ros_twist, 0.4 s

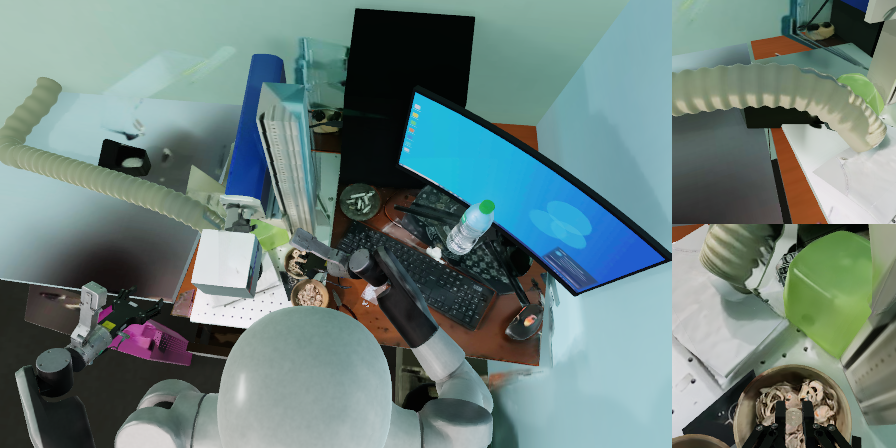R 396 78 48, 24 68 -69, 94 -33 0, 13. L 252 440 121, 75 -30 -60, -36 -93 2, 69. Camera 54 -30 1204, 37 2 -93, 8 -100 1

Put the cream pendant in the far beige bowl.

right_twist: {linear: {x: 0.001, y: -0.001, z: -0.002}, angular: {x: 0.00, y: -0.01, z: 0.00}}
right_gripper: {position: 0.027}
left_twist: {linear: {x: 0.000, y: 0.000, z: 0.000}, angular: {x: 0.00, y: 0.00, z: 0.00}}
left_gripper: {position: 0.069}
